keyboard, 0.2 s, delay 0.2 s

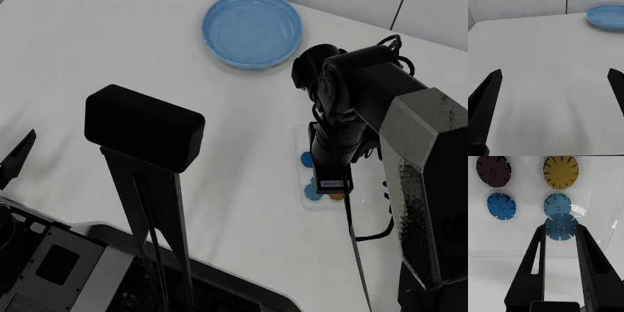R 132 636 313, -1 100 1, 3 1 -100, 28. L -343 574 371, 40 3 91, 91 6 -41, 97. Camera 690, 0 87 49, 100 0 0

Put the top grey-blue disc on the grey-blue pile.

R> f7 x1
